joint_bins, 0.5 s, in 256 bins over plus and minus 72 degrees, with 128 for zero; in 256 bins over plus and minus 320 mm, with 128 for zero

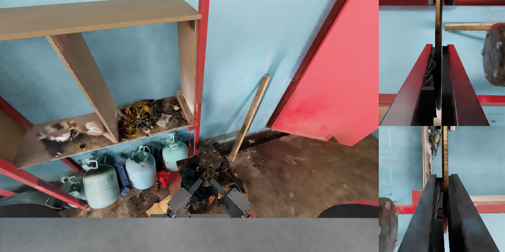R joints 70 -78 -113 -93 13 -15 -106, 312 -105 230, 77 64 0, 0 0 100, 3. L joints 86 86 -14 -73 95 51 -16, 311 -43 230, 74 -67 0, 0 0 -100, 3. Torso joints 43. Base. Camera 61 -1 929, 64 0 -77, 0 -100 0

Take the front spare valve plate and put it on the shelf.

128 128 128 129 128 127 128 85 128 128 128 128 128 128 128 0 128 128 128 128
